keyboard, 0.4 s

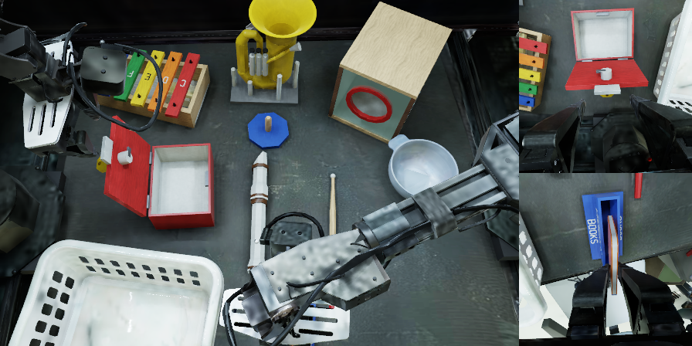R 39 648 80, 13 99 -4, 98 -14 -13, 7. L -239 551 342, 27 96 3, 7 1 -100, 55. Camera 770, 0 89 45, 100 1 0

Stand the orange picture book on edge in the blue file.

R> f7 x7
